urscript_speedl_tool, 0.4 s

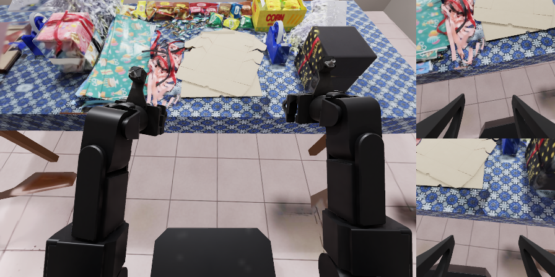R 245 383 328, -6 69 72, 100 0 9, 79. L -143 390 302, 15 70 69, 98 0 -21, 59. Base. Camera 557, 0 87 50, 100 0 0

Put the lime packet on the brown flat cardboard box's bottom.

speedl(in_tool([0.000, 0.000, 0.000, 0.00, 0.00, 0.00]), a=5) # right
rq_move(52) # right
speedl(in_tool([0.000, 0.000, 0.000, 0.00, 0.00, 0.00]), a=5) # left
rq_move(103) # left
set_base([0.049, 0.004, 0.000])
